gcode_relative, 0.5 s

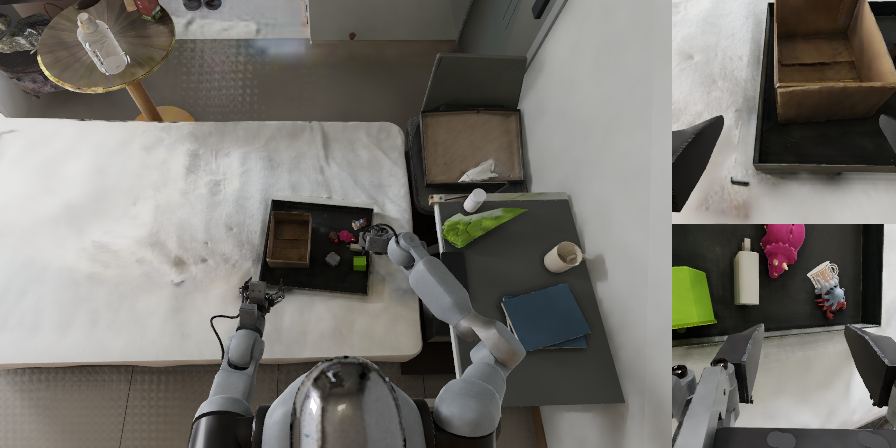R 593 -133 101, 48 23 -84, 88 -15 46, 55. L 431 220 159, 83 -9 -56, -12 -99 0, 98. Camera 41 17 1451, 41 -2 -91, -3 -100 1

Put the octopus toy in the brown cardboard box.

T1 G91 G1 X41.0 Y18.6 Z-15.7 A-10.8 B3.0 C13.5 S54.4
